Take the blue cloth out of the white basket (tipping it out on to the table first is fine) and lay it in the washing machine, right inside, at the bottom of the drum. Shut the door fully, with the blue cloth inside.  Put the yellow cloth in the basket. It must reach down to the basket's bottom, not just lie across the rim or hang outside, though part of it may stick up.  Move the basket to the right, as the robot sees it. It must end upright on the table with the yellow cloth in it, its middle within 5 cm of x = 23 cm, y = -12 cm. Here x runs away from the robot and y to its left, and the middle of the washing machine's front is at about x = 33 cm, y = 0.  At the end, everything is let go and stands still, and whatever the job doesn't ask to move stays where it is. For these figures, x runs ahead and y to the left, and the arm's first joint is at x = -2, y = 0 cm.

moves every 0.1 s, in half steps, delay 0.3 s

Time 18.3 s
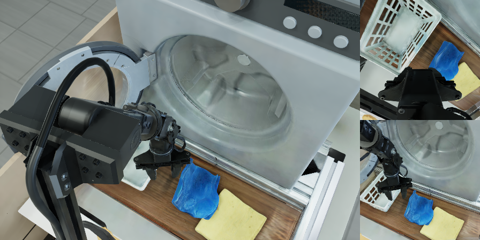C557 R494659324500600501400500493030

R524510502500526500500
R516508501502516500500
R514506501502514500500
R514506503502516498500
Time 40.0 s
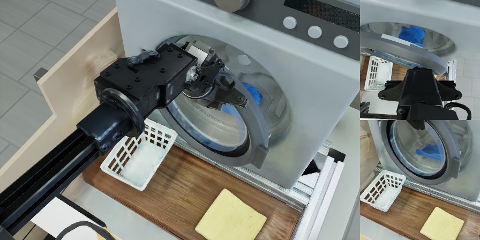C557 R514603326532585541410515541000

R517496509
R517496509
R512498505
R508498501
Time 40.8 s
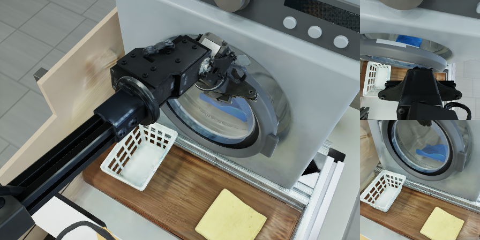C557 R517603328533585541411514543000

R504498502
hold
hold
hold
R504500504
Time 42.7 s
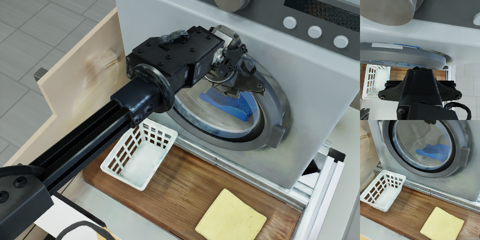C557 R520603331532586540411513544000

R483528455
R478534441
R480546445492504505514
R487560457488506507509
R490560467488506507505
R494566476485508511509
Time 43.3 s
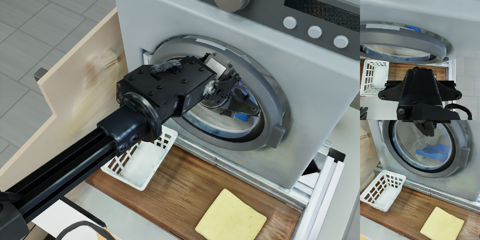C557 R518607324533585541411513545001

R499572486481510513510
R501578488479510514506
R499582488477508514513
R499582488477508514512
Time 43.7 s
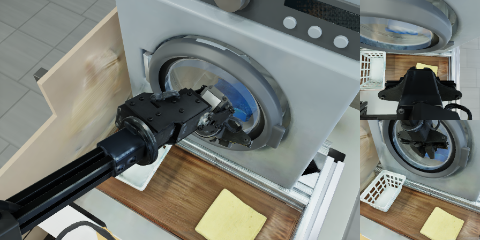C557 R517618319530589534413511548014

R497580490479508514507
R495580490479506514513
R495580490479506514512
R495578490479506514506
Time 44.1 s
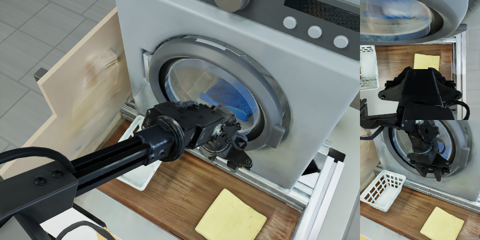C557 R519633317525595519417511555029

R495576490479506514511
R496570494483504513511
R496560494485504511506
R498548496486504507500
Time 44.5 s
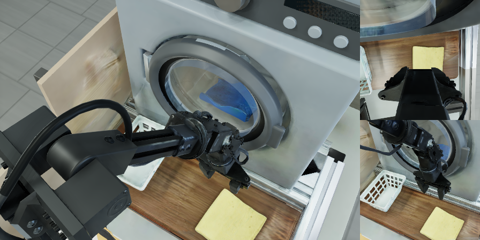C557 R520649315517598505421511560043

R498524500492500503500
R496520500
R498520500
R498524498
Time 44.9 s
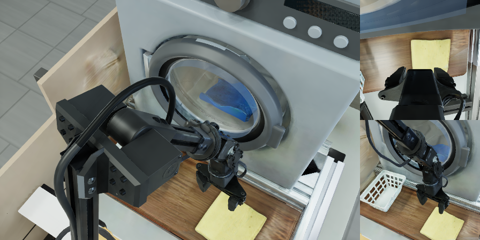C557 R519660312509599495423511563050

R496520498
R496516498
R496516498
R496514498
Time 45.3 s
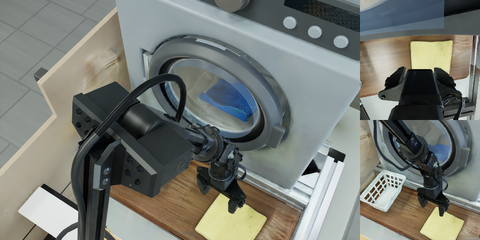C557 R519664313510599495422511562050

R496514498
R498512498
R496508498
R496502498
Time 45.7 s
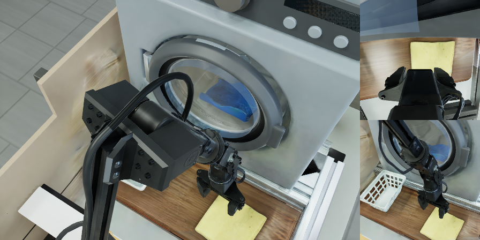C557 R519667313510599495422511562050

hold
hold
R496518498498496502500
R496532494
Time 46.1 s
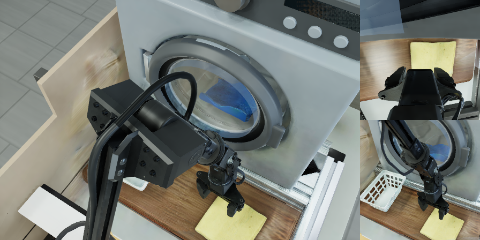C557 R519668313509599494422511562050

R493536492
R496520494498496502500
R496518496
R498518498
R496518496
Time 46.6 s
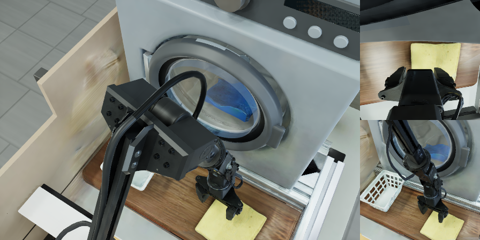C557 R519673312509599494421511561050

R498514496
R500514498
R500514498
R500514498
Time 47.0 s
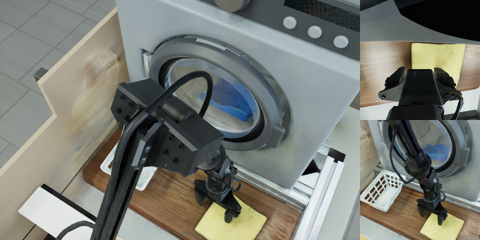C557 R519676312509599494420510560050

R500512498
R500506500
hold
hold
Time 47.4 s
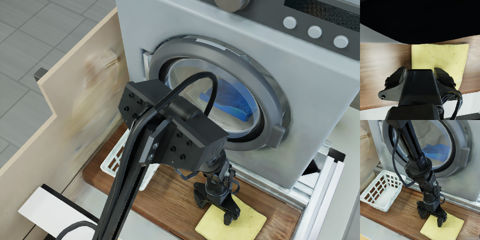C557 R518678312508599494420510559050

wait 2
R500502500500498500460
R500502498500500500460
R498504498498500500462
R494506498498498502480
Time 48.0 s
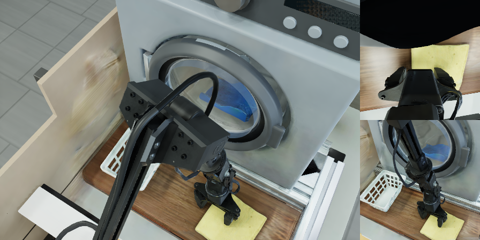C557 R519678312509599494421511560044

R496504494498498502492
R496504494498502502492
R496504494498500502492
R498504496
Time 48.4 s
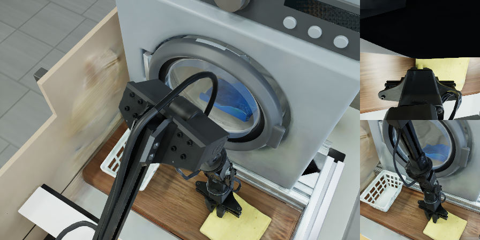C557 R520678313510599495421511560009

R498504496
R498504498
R498504496
R500500500
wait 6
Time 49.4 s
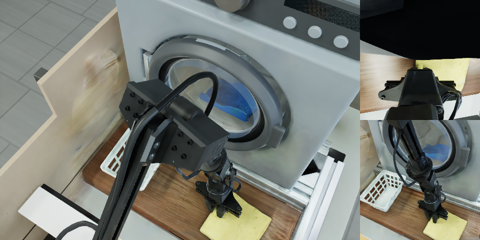C557 R520678313510599495420511559009

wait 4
R502472496
R505444492
R512422493
R518414499504502496492
R512416499504502496492
R508416499504502496492
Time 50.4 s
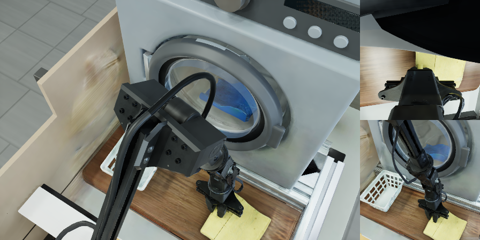C557 R520674312508599494419510558009

R504416502
R500416504
R487418515506496502492
R476416528508490503492
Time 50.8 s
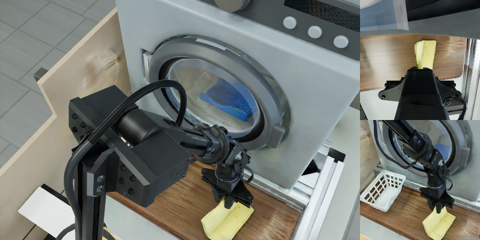C557 R521659311509599494420511559009

R466420534508486503492
R459422539510484505492
R449430544510484505492
R445440546508486505492
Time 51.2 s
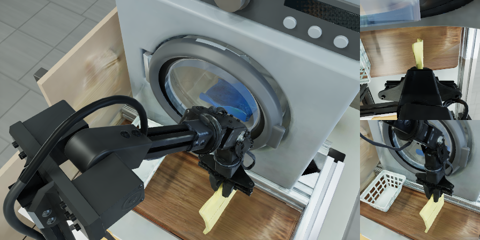C557 R518645312505600495419507558009

R439456548506490502492
R435468547504494500492
R450480532
R450486532
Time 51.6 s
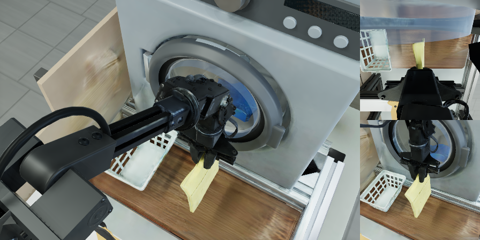C557 R509635320500600499414501550009

R441488538
R450488532
R452490529
R450490532
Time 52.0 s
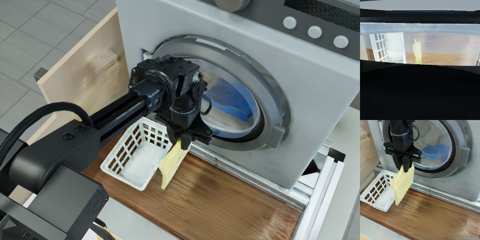C557 R500632327500600500413500550009

R448492530
R458494523
R465492518
R471492514
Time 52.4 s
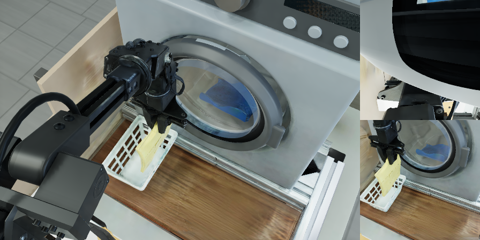C557 R491631334500600502413499550009

R477492510
R480492507
R482492505
R484492505
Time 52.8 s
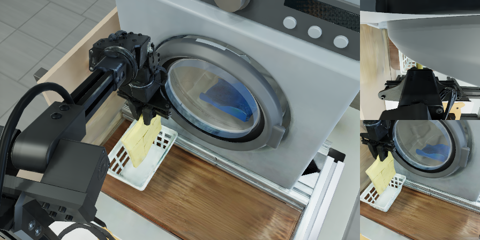C557 R485631337500600502413499549008

R484492505
R482492507
R484492505
R488490503
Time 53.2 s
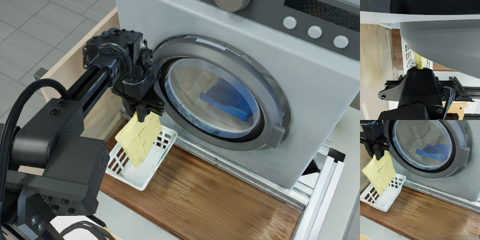C557 R483631339500600502413499549008

R492490501
R496492498
R496492498
R496492498
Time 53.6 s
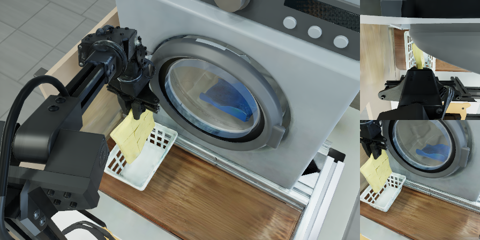C557 R481631340500600502413499549008

R496492498
R496492498
R498496500
hold
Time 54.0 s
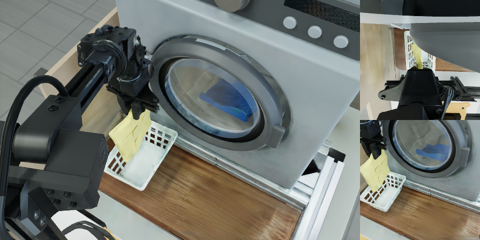C557 R481631340500600501413499549008

hold
hold
hold
hold
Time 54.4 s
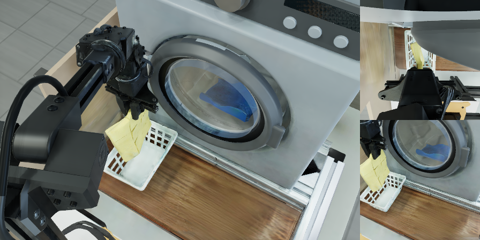C557 R481631340500600501412499548008

hold
hold
hold
hold
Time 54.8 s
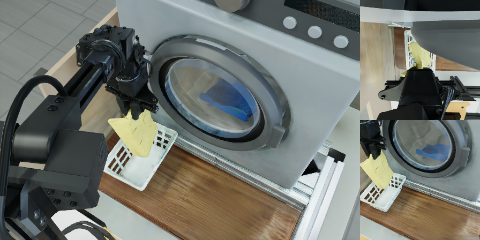C557 R481631340500600501412500548008

hold
hold
hold
hold
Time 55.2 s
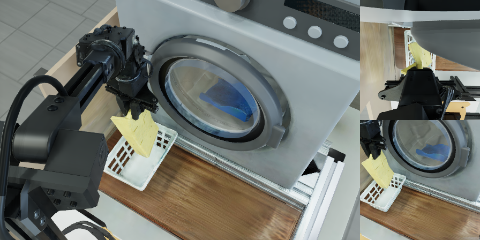C557 R481631340500600501412500548008

hold
hold
hold
hold
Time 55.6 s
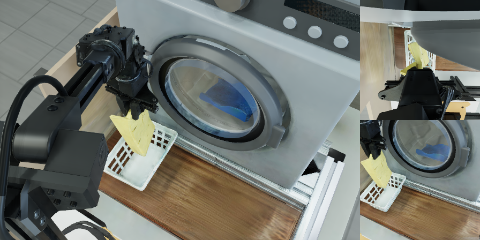C557 R481631340500600501412500548008

hold
hold
hold
hold
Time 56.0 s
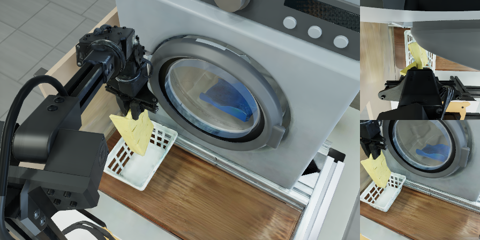C557 R481631340500600501412500548008

hold
hold
hold
hold
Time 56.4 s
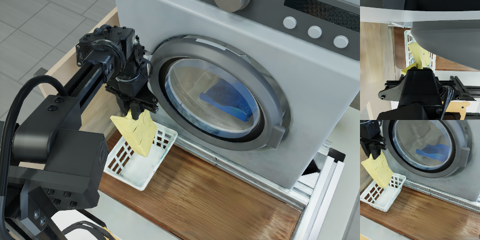C557 R481631340500600501413500548008

hold
hold
hold
hold
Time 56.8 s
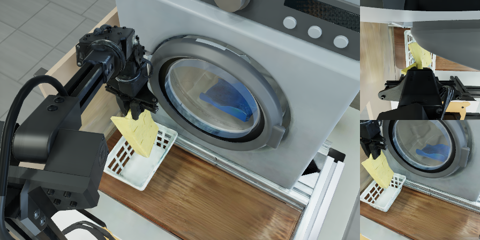C557 R481631340500600501412500548008

hold
hold
hold
hold
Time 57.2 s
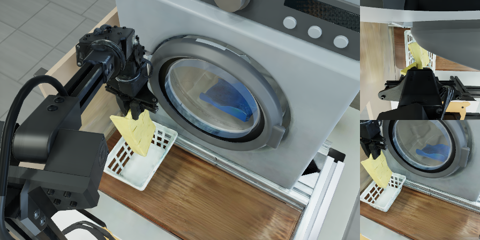C557 R481631340500600501412500548008

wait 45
R500530498
R500558496
R500550498
R500558494
R500566496
R500556494498502500492
R498548496
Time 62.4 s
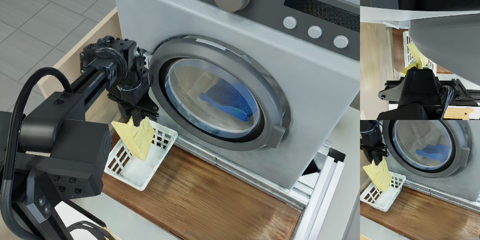C557 R481638340500600502412499548008

R496548502
R496536498
R494530498
R494532502
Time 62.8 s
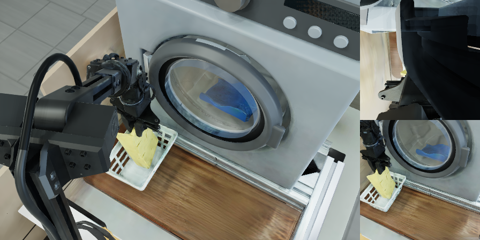C557 R481648340501600503413499549008

R494534500
R498522498
R498520496
R500526496
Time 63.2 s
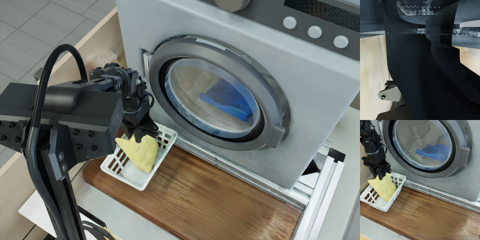C557 R480654341501600503413499549008

R500528494
R499528492
R500526494
R500524496
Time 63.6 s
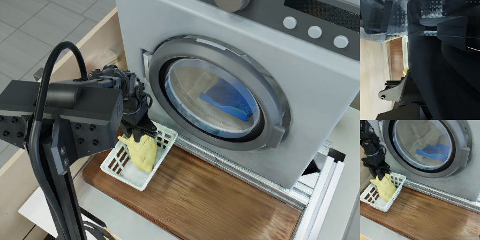C557 R479655342501600505413498549008

R500516500
R500510500
R500506500
hold
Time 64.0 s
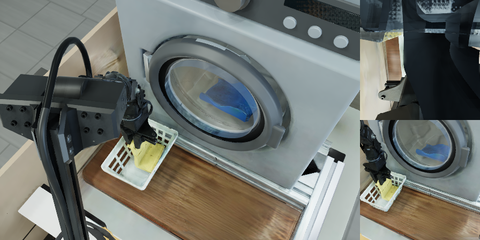C557 R479660341500600502413500549008

hold
hold
R500502500502500500522
R500502500500500498522
R500502500500500500516
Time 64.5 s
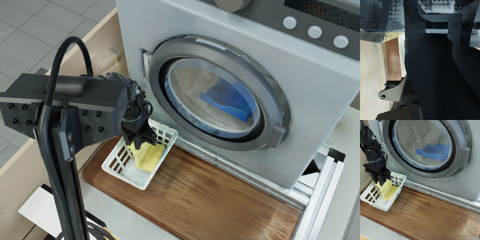C557 R479660341500600502413500549008

hold
hold
hold
hold
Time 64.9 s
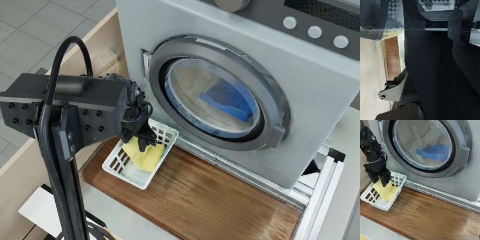C557 R479661341501600502413500550029

R502476498
R504452496
R523462484504500506500
R538478475509500511500
